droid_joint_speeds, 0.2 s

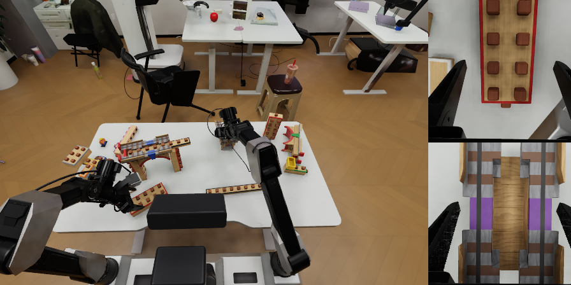R joints 20 146 -129 34 -8 9, 566 -148 76, 66 9 -74, 14 -99 0, 93. L joints -11 89 -41 23 -19 43, 229 228 71, 26 -41 -87, -85 -53 0, 84. Camera -86 -54 804, 62 -4 -78, -4 -100 1

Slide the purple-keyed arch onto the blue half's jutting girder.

[0.00, 0.00, 0.00, 0.00, 0.00, 0.00, 0.01, 0.00, 0.00, 0.00, 0.00, 0.00, 0.00, 0.11]
